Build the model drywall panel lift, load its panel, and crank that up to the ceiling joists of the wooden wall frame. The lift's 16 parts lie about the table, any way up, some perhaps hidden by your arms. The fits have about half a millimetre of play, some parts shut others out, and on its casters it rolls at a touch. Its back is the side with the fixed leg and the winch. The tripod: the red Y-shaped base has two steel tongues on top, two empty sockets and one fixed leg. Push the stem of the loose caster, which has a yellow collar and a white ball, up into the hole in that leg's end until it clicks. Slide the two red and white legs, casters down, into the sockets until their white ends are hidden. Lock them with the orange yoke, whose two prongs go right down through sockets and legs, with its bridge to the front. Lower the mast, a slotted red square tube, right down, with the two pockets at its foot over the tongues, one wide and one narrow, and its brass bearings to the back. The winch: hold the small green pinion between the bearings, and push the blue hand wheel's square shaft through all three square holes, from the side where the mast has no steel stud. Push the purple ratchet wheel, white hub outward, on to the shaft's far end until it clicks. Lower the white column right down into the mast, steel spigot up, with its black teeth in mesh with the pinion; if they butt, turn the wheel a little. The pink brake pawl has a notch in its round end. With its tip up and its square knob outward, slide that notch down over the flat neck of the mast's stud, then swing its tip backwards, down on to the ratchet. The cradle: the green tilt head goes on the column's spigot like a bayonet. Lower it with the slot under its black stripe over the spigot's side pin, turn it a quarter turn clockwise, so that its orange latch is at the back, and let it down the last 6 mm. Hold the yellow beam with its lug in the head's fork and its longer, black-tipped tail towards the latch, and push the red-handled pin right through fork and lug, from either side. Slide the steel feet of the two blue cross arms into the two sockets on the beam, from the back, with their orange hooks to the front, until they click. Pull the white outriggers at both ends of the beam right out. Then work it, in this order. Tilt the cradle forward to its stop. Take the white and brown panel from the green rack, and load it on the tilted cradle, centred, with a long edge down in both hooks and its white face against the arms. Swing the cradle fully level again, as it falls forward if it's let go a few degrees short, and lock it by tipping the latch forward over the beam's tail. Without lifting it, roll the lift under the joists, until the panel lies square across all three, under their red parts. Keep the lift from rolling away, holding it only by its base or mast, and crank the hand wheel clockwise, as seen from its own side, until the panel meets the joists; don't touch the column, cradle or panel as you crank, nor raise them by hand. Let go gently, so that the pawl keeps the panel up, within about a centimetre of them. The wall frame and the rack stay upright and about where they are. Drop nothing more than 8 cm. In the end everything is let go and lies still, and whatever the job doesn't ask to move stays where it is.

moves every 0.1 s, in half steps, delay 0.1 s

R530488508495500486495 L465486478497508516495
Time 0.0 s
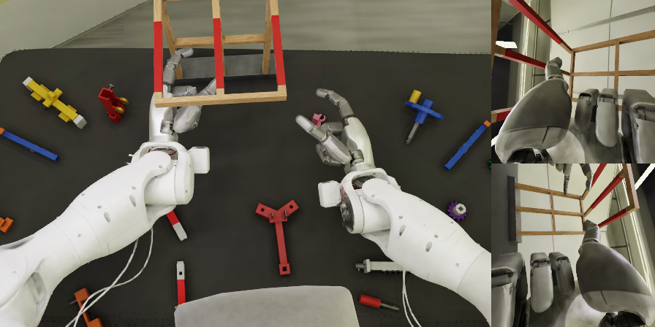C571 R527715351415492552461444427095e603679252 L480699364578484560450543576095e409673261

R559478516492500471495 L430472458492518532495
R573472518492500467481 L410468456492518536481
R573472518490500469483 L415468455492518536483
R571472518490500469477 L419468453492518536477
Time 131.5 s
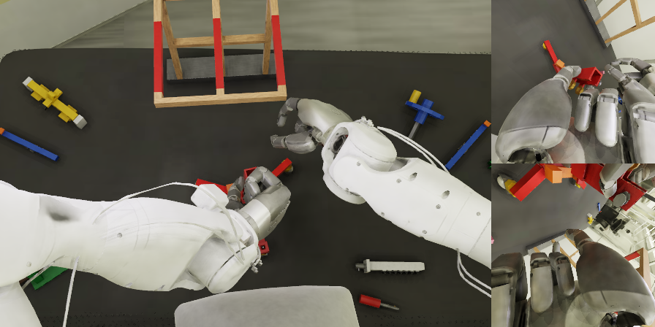C571 R513715342440580507463480409025e600660263 L499711318480552583597501523021e431618273

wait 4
L500504500
L498508500
L498508500
hold
L500504500
L500506500502500498490e512498503
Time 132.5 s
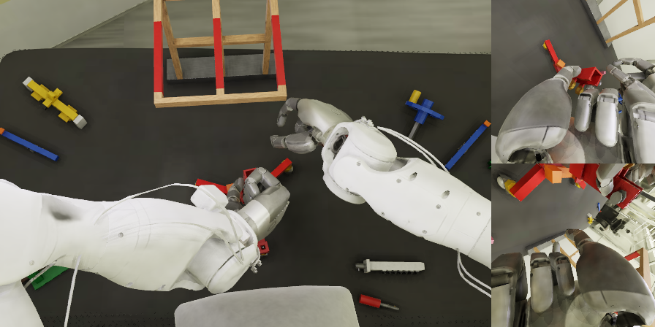C571 R513715342440580507463480409025e600660263 L499712318480552583597501523021e431619274

L500506500e512496503
L500506500
L500508500
L500506500
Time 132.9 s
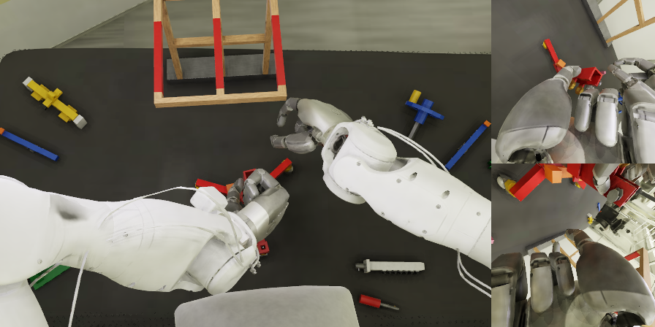C571 R513715342440580507463480409025e600660263 L499714318480552583597500523021e432619274

L500504500
L500506500
L500506500
hold
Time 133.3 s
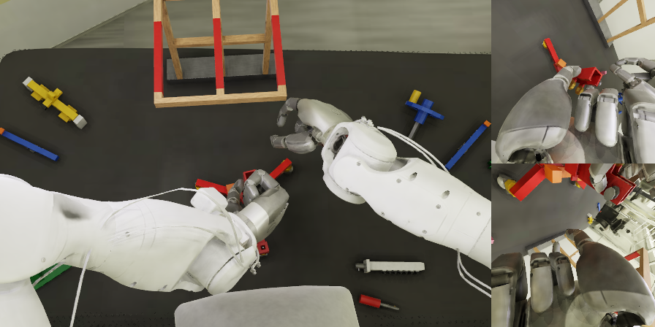C571 R513715342440580507463480409025e600660263 L499715318480552583597500523021e433620275

hold
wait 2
L500504500
L500506500
L500506500
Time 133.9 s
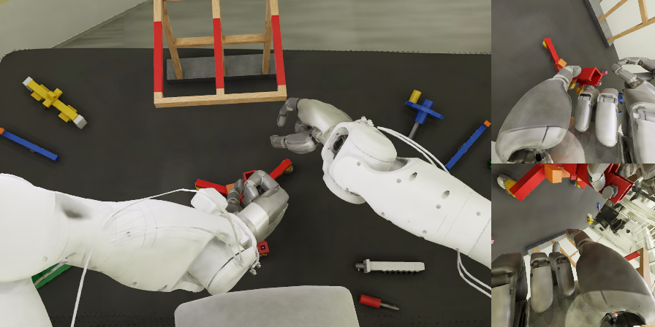C571 R513715342440580507463480409025e600660263 L499716318480552583597500523021e433620275

L500506500
L500506500
L500508500
L500508500
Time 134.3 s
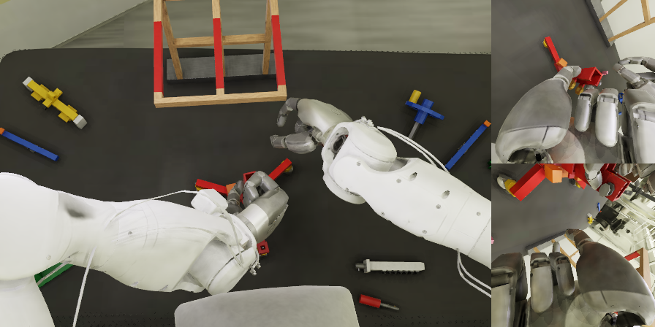C571 R513715342440580507463480409025e600660263 L499717318480552583597500523021e433621276

L500506500
L500506500
L500506500
L500506500
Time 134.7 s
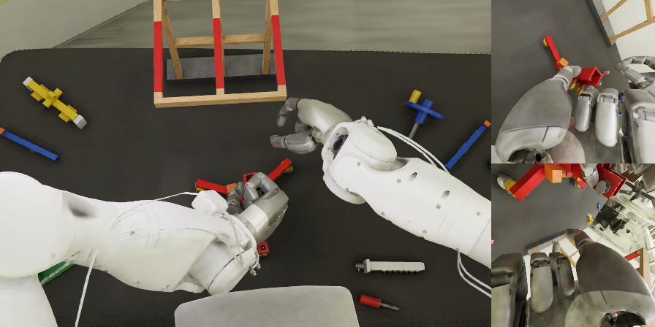C571 R513715342440580507463480409025e600660263 L499719318480552583597500523021e434622276

L500504500
L500506500
L500508500
L498506500
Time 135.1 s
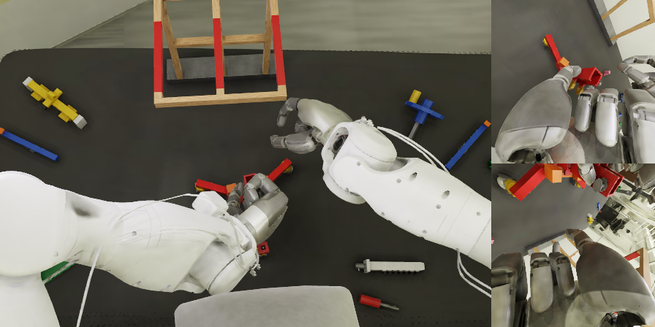C571 R513715342440580507463480409025e600660263 L499720318480552583597500523021e434623277

L498504502
L500506502
L500504500
hold
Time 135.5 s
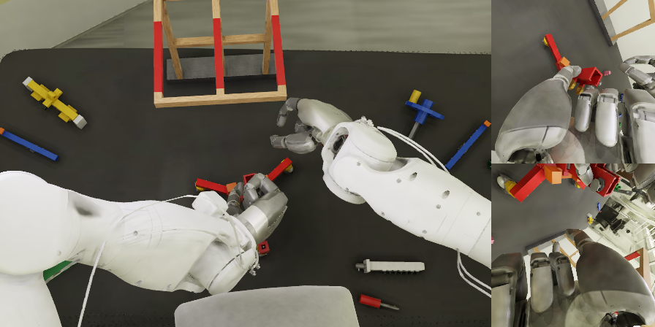C571 R513715342440580507463480409025e600660263 L499721318481552583597499523021e435624277

hold
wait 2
L500502498498500502517
L500502498500500500517
L498502498500498500513
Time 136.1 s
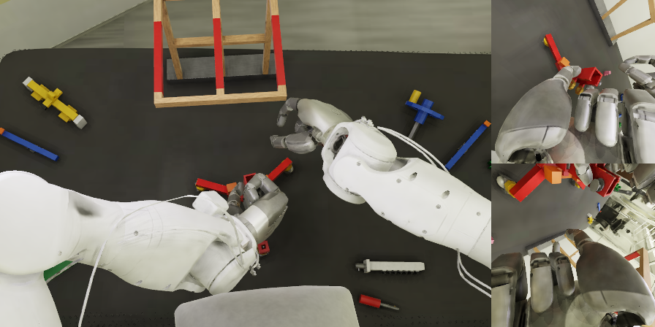C571 R513715342440580507463480409025e600660263 L499721318481551583597500523021e435624277

hold
hold
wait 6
R506500500502500500500 L505486482496502500500
R510502503 L510472463492502498500
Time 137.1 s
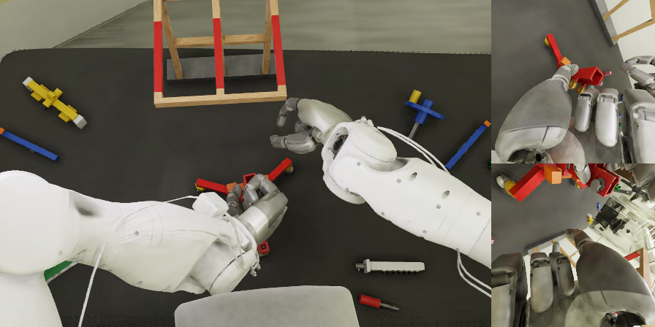C571 R513715342440580507463480409025e600659263 L499721317480552583597500523031e434623277

R536506506506502496500 L514464469488500495500
R556508507510502493500e525478485 L513460479484498495500
R579512511515504489500e533472478 L515462489484496493500
R597512516519504487500 L514464497487496491500
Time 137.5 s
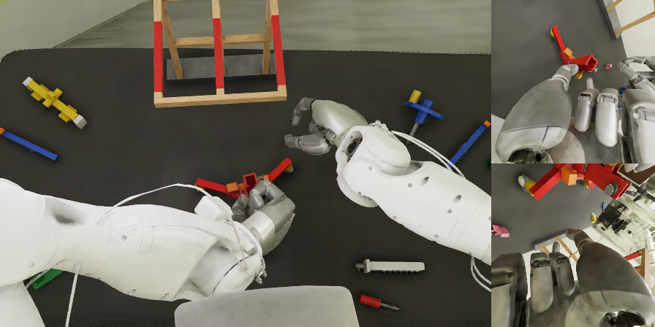C571 R520716343442581511462485409025e603658261 L502714311481560578597500524031e431618274

R603514514519502487500 L512472499490496493500
R603514514519502489500 L512478499492494494500
R603516514519504489500 L508484500492494494500
R605518514519504487500 L502486502494496494500
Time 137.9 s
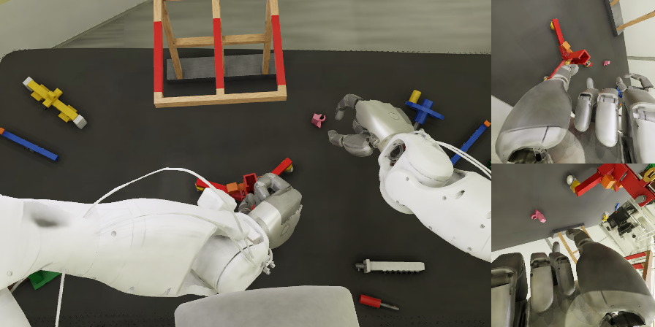C571 R544719347451583526459505409025e612655253 L505707310482568571596496528031e428616272

R603516514519504487500 L498488504496496496500e476510497
R603516512519504487500 L496490504496496496500e476512497
R603516512519504487496 L496488508496496494500
R603516514519504487500 L497486510496496494500
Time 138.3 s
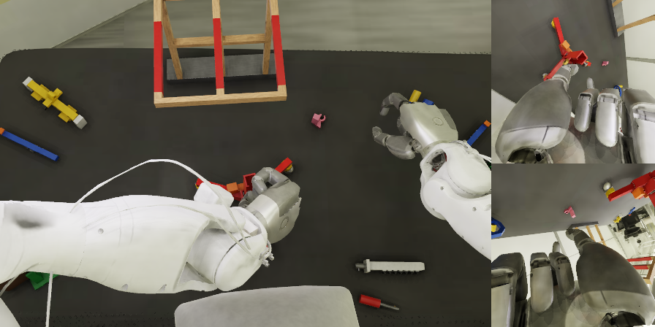C571 R566723350460582540458522412025e617656246 L504705311483571569595493531031e424617271

R601516512519502487500 L501486510494494496500
R601516512519502487500 L506486508494492496500
R603516512517504487500 L511484509494488494500
R601518512517504487500 L517484509494486494500
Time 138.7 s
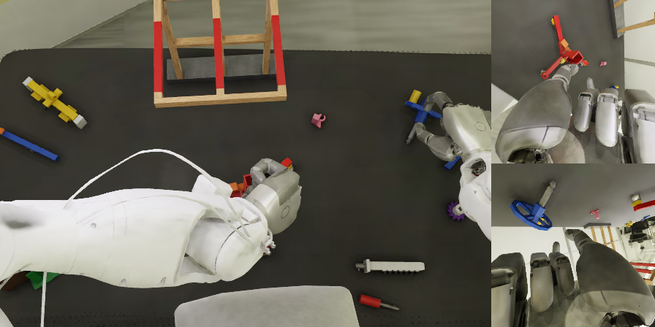C571 R586725353468579551459537417024e618657243 L505702313482574565593491535031e423617270

R556512507510502493500 L512492505498494496500
R510504501
hold
hold
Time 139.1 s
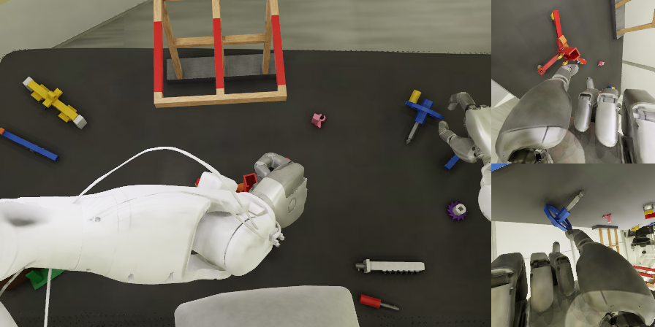C571 R599727355473577558460546421024e618660243 L507700314481576563591489541031e424617270

hold
R498506504
R496512508
R491514509
R494512508
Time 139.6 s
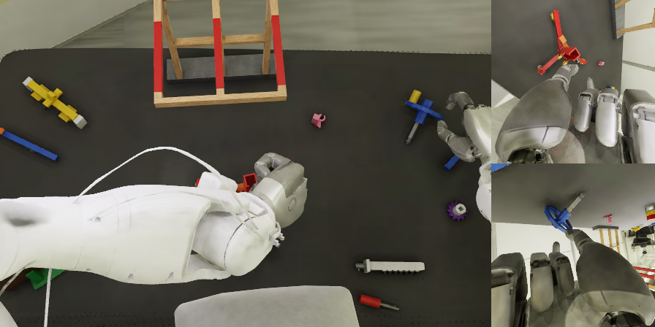C571 R599729356473577558460546421024e617661244 L507700314481576563591489541031e424617270

R494512506
R494510506
R494508506
R496508506
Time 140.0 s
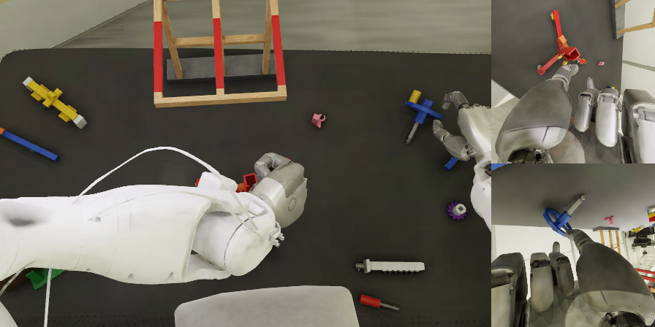C571 R598731357473577558460546421024e615662246 L507700314481576563591489541031e424617270

R496508506
R496506504
R496506504
R498506504
